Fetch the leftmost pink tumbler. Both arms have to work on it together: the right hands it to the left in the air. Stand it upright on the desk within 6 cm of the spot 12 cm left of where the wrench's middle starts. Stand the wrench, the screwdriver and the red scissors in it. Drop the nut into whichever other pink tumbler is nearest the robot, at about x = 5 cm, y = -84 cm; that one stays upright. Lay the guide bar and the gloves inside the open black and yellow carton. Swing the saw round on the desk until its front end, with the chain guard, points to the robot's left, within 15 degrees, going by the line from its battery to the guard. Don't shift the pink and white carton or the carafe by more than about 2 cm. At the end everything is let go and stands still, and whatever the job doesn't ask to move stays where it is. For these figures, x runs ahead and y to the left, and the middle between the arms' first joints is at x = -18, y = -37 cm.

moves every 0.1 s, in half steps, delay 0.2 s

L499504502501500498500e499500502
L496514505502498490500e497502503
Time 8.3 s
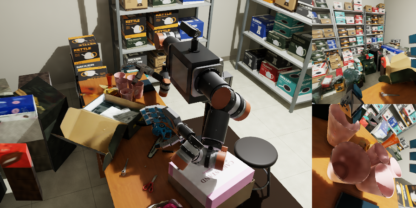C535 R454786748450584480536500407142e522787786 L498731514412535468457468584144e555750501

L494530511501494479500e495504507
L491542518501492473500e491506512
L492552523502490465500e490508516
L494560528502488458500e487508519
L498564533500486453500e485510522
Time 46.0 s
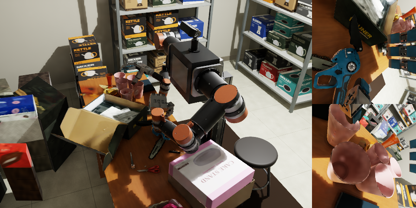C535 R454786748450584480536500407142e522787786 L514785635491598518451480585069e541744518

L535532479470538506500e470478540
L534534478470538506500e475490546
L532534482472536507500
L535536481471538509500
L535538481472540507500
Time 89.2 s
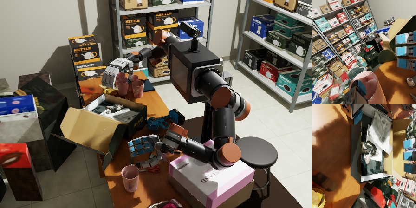C535 R441767702500599484587508549126e490760819 L476788535408521467467504594099e577745490

L563518595531498479490
L570520587528494465491
L567514573524494462492
L562512563521494461493
L561514554520494458494
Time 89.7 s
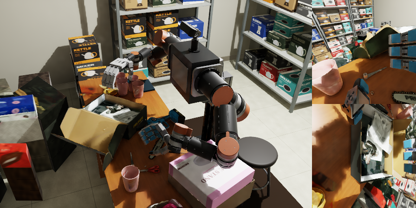C535 R441767702500599484587508549126e490760819 L494793562416549475462483591074e581738487

L561514550518494457494
L561518548516498457491e475492506
L561524548514504456492
L556532544509512457491
L553536543509520458490
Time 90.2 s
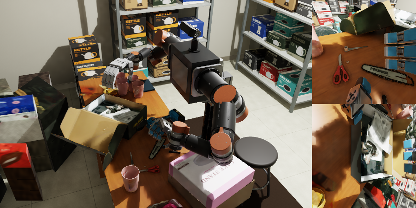C535 R441767702500599484587508549126e490760819 L511798577446583483452486586052e575735488

L542540537504530465495
L530546528500536470495
L523546523499540474500
L520546522497542478500
L518552521499538478500
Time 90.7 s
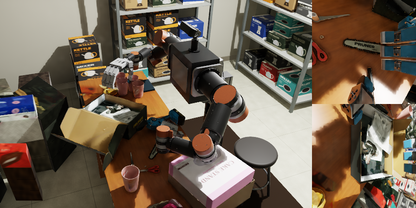C535 R441767702500599484587508549126e490760819 L524809586477597496473498596034e559743500

L518558520499536478500
L511532517500520489500
L500502511
hold
hold
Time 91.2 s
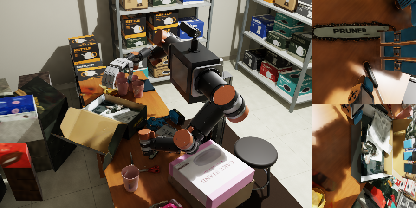C535 R441767702500599484587508549126e490760819 L528820589492600499502501600034e543752522

hold
L501512503
L502522505
L504524506
L504524506
L504520506500500500491
L504516506500500500491
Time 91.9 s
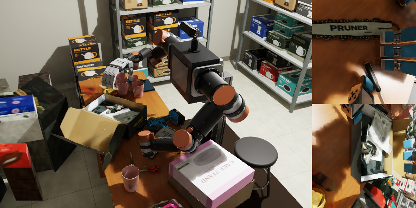C535 R441767702500599484587508549126e490760819 L529825590491600499502501600034e543754525

L505514504500500500493
L504508506500500500492
L505506504
L503498503
hold
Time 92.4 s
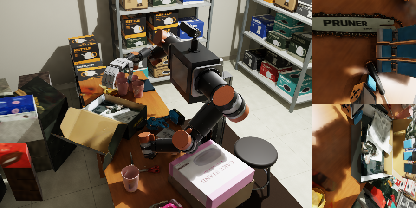C535 R441767702500599484587508549126e490760819 L530828592491600499502501600014e543755527

hold
hold
L500502500
hold
hold
hold
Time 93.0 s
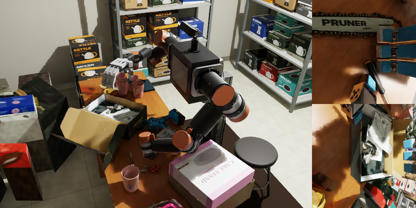C535 R441767702500599484587508549126e490760819 L530828592491600499502501600015e543755526

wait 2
L500498500500500500493
L500494500500500500493
L500496500
hold
L500496500
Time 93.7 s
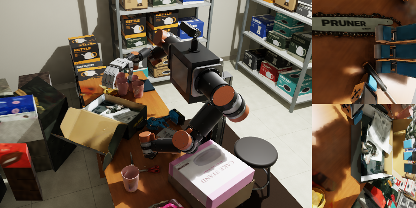C535 R441767702500599484587508549126e490760819 L530827592491600499502501600008e543755526

L500494500
hold
hold
hold
hold
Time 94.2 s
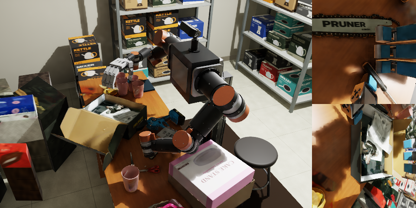C535 R441767702500599484587508549126e490760819 L530827592491600499502501600008e543755526

L516498504500514500500
L531500507500526500500
L534500512500530500500
L533500510500530500500
L533498510500530500500
L533498510500528500500
L531500509500528500500
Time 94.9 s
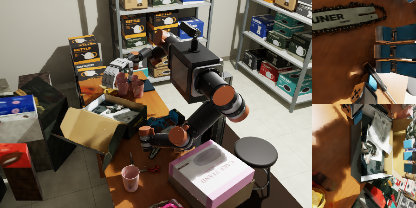C535 R441767702500599484587508549126e490760819 L538827594492600501526501597008e540755534

L531500509500528500500
L530500511500528500500
L531500509500526500500
L531500509500526500500
L530500507500526500500
